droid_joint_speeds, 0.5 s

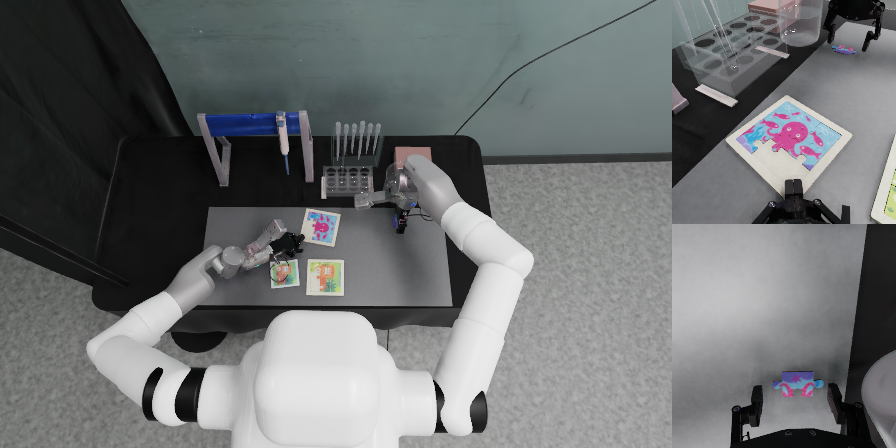R joints 89 28 -118 -59 27 25 61, 511 -213 28, -1 0 -100, 100 4 -1, 62. L joints -27 49 61 -90 -40 3 -14, 442 88 17, 53 -71 -47, -80 -59 0, 0. Camera 19 -30 1186, 38 1 -93, 4 -100 1

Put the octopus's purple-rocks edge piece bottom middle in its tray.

[-0.05, -0.03, 0.00, 0.06, 0.01, -0.02, -0.03, 0.19, 0.00, 0.00, 0.00, 0.00, 0.00, 0.00, 0.00, 1.00]
